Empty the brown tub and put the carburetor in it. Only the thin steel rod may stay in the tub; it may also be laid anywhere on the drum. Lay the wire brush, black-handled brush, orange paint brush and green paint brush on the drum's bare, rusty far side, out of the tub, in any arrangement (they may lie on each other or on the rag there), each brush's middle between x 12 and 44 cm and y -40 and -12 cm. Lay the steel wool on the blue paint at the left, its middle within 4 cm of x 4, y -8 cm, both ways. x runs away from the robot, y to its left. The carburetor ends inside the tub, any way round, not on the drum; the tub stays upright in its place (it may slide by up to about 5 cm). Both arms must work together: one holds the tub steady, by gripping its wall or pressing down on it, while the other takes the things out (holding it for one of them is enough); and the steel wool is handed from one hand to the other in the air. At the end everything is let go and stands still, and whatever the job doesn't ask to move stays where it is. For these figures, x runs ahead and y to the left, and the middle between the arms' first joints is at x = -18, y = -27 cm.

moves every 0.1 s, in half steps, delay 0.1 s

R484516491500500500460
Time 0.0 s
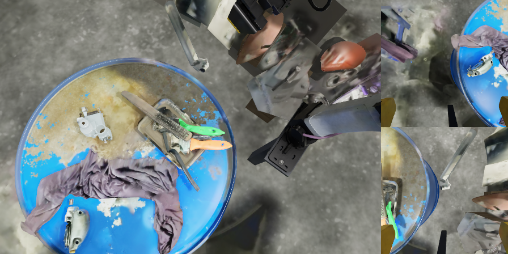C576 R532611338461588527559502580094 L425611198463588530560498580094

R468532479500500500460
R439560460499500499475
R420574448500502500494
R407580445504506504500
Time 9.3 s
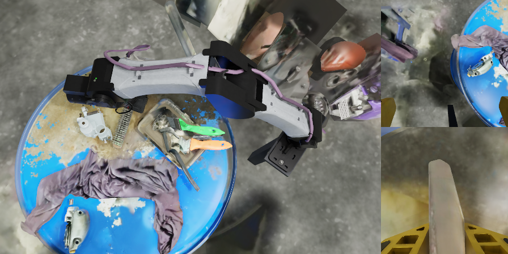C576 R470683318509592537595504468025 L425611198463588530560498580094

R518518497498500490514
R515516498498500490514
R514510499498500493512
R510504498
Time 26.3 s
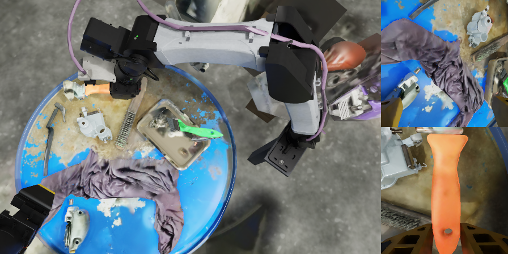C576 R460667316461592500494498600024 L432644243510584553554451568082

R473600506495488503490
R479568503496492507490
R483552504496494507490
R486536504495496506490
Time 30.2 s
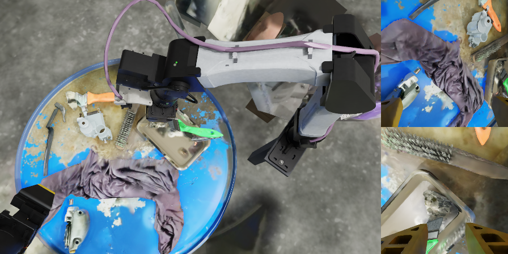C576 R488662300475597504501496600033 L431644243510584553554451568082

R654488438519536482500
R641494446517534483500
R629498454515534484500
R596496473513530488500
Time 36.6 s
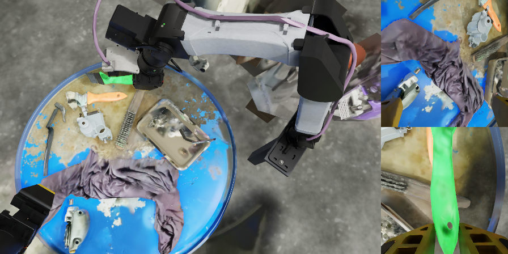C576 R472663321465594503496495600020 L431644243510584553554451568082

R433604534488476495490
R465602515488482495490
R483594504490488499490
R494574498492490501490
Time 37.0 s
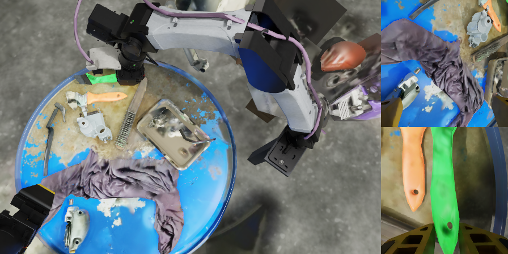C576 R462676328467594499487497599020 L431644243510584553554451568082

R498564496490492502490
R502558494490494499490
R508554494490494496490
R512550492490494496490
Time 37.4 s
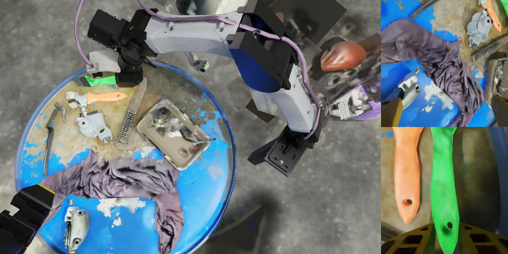C576 R460679328465594499486496599020 L431644243510584553554451568082

R512546492488494495490
R514544491488496495490
R512540492488496495490
R514542493490496494514
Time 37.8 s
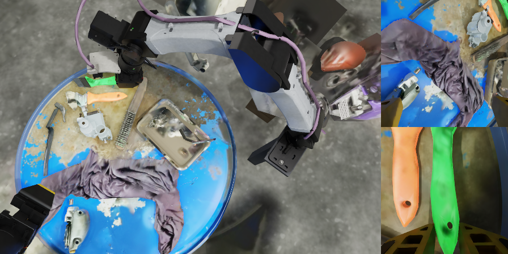C576 R460680328464593498486496599019 L431644243510584553554451568082

R514538493491496495510
R511528494494496495509
R505512494
hold
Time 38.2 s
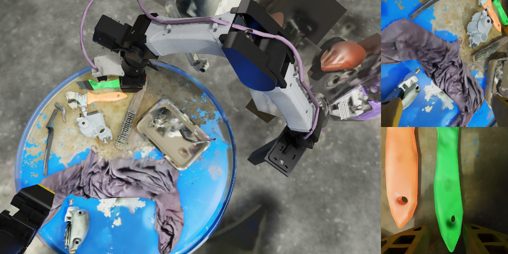C576 R461686327467594494484501599029 L431644243510584553554451568082

R499496499
hold
hold
hold
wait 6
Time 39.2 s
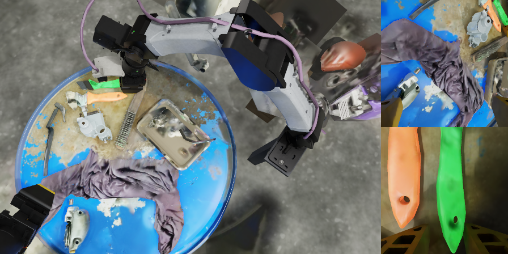C576 R461686327467594493483501599029 L431644243510584553554451568082

hold
hold
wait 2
R501472501
R501444501
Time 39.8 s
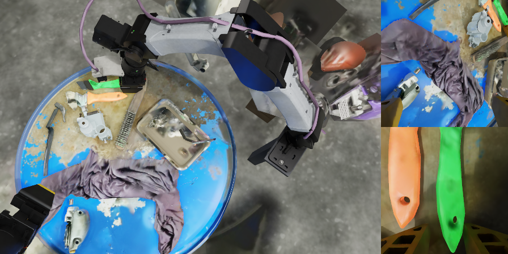C576 R461685327467594493483501599029 L431644243510584553554451568082

R511398488506494500500
R524364473510486498500
R560376435524464491500
R583398400538442488500
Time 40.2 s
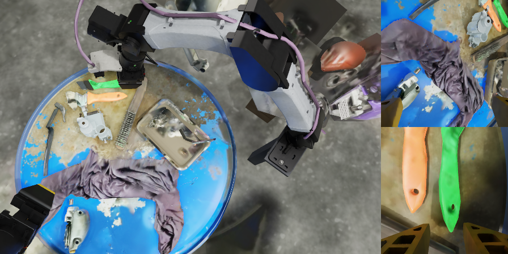C576 R463675326469595495481499598029 L431644243510584553554451568082

R606450375546428482519
R614496374548424476519
R603524402547432477511
R585528425544440483500
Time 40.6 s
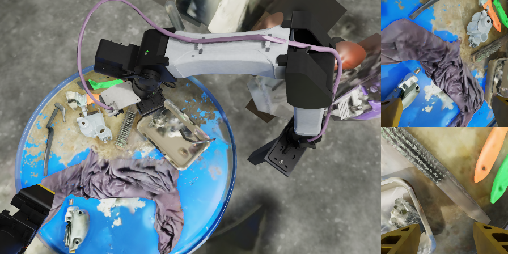C576 R477668305479598503447485583048 L431644243510584553554451568082

R554512454535454494500
R534500474528466501500
R514488493519480506500
R506486502512490508500
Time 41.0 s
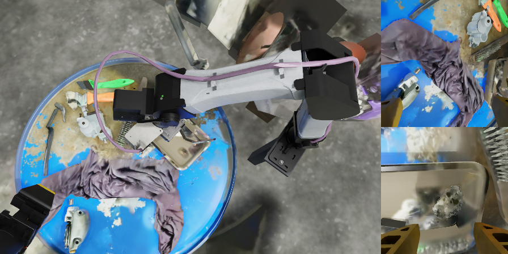C576 R487673296485598514427480565048 L431644243510584553554451568082

R503484503507496507500
R504486501503498505500
R508486499503498505500
R507488498
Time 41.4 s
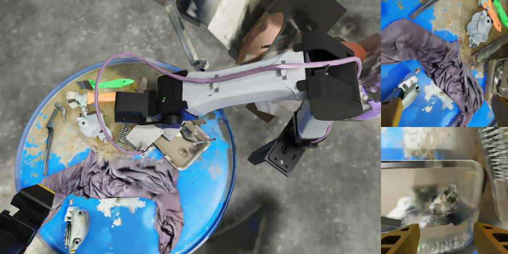C576 R487672296483597516426477563048 L431644243510584553554451568082

R507488498
R501492499
hold
hold
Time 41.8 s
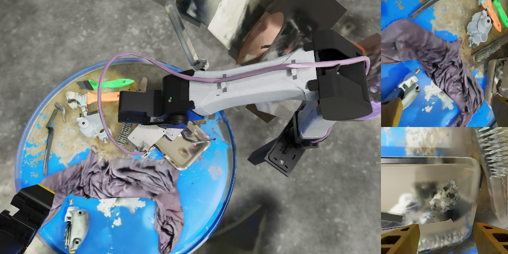C576 R487670296481597517426474562048 L431644243510584553554451568082

R503504500
hold
hold
hold
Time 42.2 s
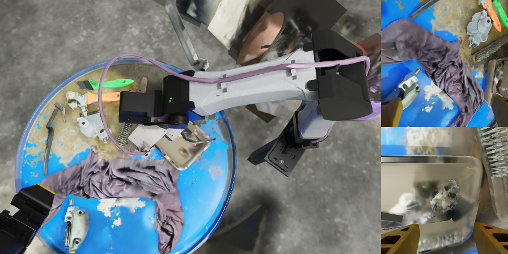C576 R488671296481597517426474562048 L431644243510584553554451568082

hold
R489522501506510508500
R476544503514522515500
R479558503512520513500
R479562506509516511500
R484554509505512507500
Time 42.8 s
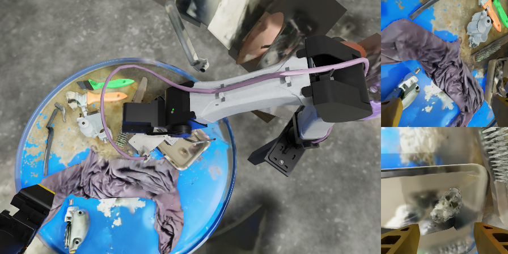C576 R486675295477595523429468563048 L431644243510584553554451568082

R488542508502510504500
R489526506500508503500
R493522505500506500500
R498522506500506497500
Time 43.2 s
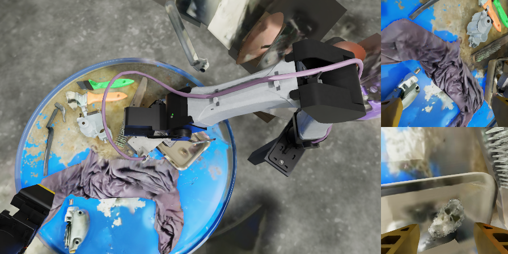C576 R485679296475594524432465564048 L431644243510584553554451568082

R500522506500506497500
R504524501495506490500
R508528499489506485500
R511526496485504481500
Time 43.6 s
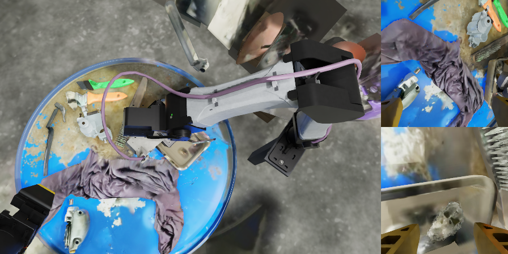C576 R485680296476594524432466565048 L431644243510584553554451568082

R507514493483504483500
R506506490481504483500
R513506488479504479500
R522506482476504476500
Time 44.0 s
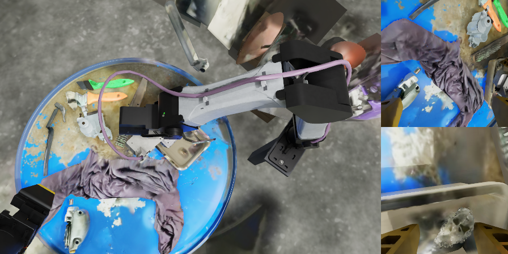C576 R485682295482597519430474567048 L431644243510584553554451568082

R530506481474504475500
R537506477476504473500
R540506476474502472500
R533508481480502477500
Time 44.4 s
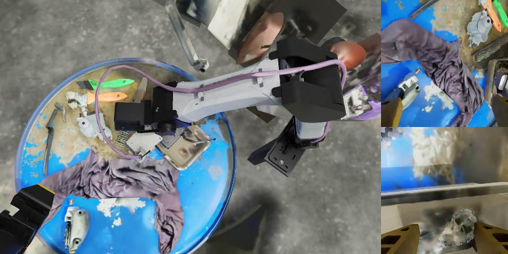C576 R488682292490599510429486569048 L431644243510584553554451568082

R525510487486502482500
R519510493491504486500
R514508496492504488500
R511508496492502491500
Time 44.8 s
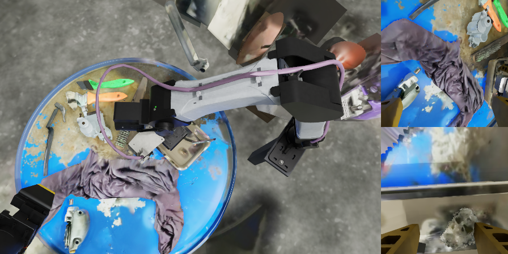C576 R490682291494600506428492569048 L431644243510584553554451568082

R510508498492502491500
R508506499494502492500
R507504498497502495500
R507502498
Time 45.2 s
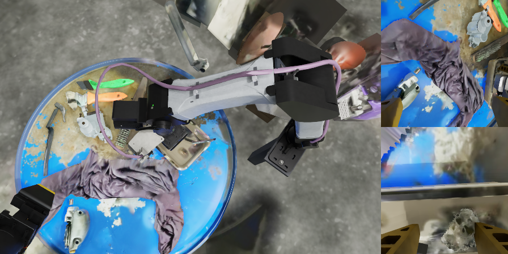C576 R490682290497600503429496570049 L431644243510584553554451568082

R507502498
R506502500
R504502498
hold
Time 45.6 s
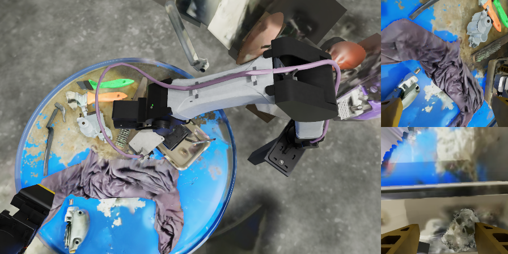C576 R491682290498600503429497570049 L431644243510584553554451568082

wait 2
R501504508
R498504514
R500510518
R503516521
R503518518
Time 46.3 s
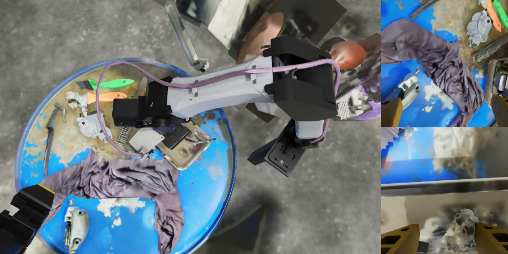C576 R491683291498600502430497571049 L431644243510584553554451568082

R505520515
R505518512
R505516512
R506516511501498499471
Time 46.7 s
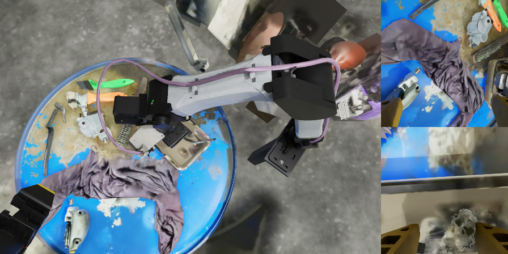C576 R491683292498600502430497571049 L431644243510584553554451568082

R506514508503496497471
R495504506503496503485
R496502504503498503492
R495500503503498503492
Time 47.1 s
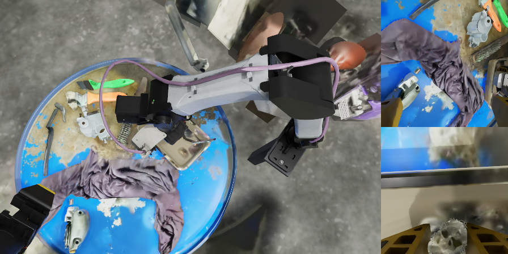C576 R492685293500600502429499571028 L431644243510584553554451568082

R495500503501500501492
R495474503
R495448503
R490412496492502512490 L512500505508502494500
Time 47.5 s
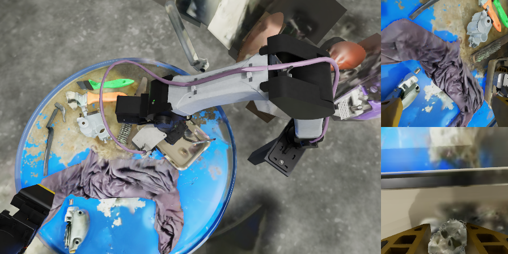C576 R492685293500600502429498570028 L431644243510584553554451568082

R484382491482502524490 L523498510513502488500
R477366477466504545490 L548496521530502473500
R467358468453506560490 L570494530542504462500
R460372454443506570490 L586482536554504454500
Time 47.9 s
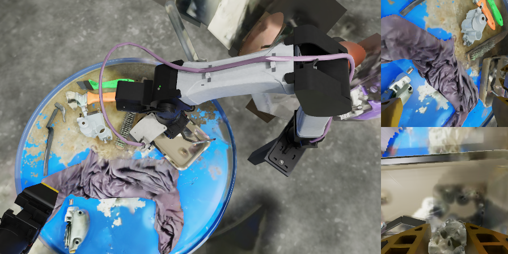C576 R491673294490599495431497572028 L435646245516580558551443565082

R458390444438504570490 L589466544564504452500
R448402435435502573490 L591456551569504452500
R433398430434502578490 L588452554573504450500
R423394427433504582490 L587448556572508452500
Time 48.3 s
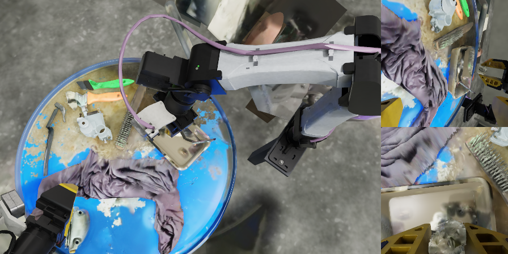C576 R489663289463588471435497576027 L447648248532558575532419549082

R416386426432504586490 L583442554572508455500
R412384425433506588490 L570436548567508463500
R410378423433506590504 L559430542565508469500
R415372430439504587500 L546430533555506477500
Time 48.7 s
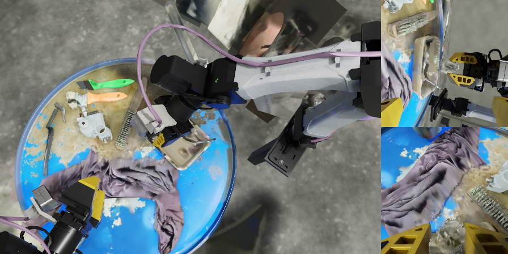C576 R481659280437562453442502581027 L459648254541529587510404527082

R422368431446500583490 L540442525546506482500
R437380447456498571490 L529454512533506489500
R454392459465498557504 L519454503524506497500
R471404472477498544500 L511460499519504503500
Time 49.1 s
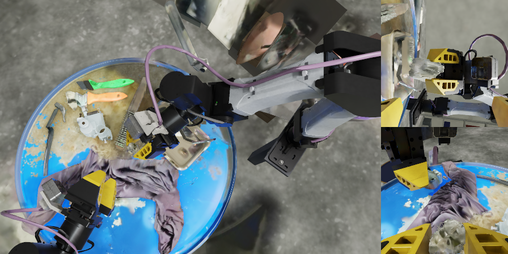C576 R472653272421530446445504583027 L464644259544509590500401511082

R485416478485496535500 L511476496511504502500
R493434483490496526500 L512486495507504501500
R498450485493496517500 L512492495504504501500
R499460486494494513500 L512496495
